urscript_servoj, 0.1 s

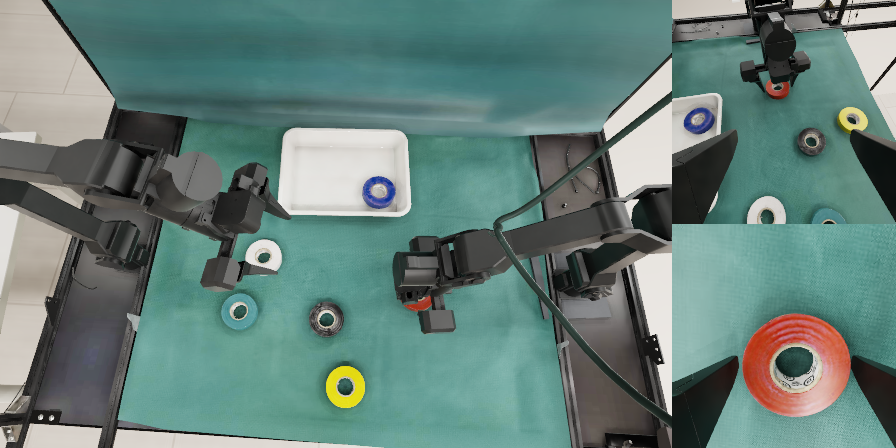R joints 1 99 57 -38 0 0, -39 -146 20, -2 17 -99, 99 13 0, 85. L joints 0 70 72 -44 0 1, -37 119 272, -8 -75 -65, -99 12 -2, 86. Camera -242 20 865, 38 2 -93, 6 -100 1
servoj([0.0237, 1.7292, 0.9981, -0.6652, -0.0011, -0.0056]) # right
rq_move(2) # right
servoj([-0.0031, 1.2152, 1.2642, -0.7630, -0.0033, 0.0236]) # left
rq_move(0) # left

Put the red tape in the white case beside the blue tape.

servoj([0.0191, 1.7362, 0.9887, -0.6477, -0.0090, -0.0035]) # right
rq_move(123) # right
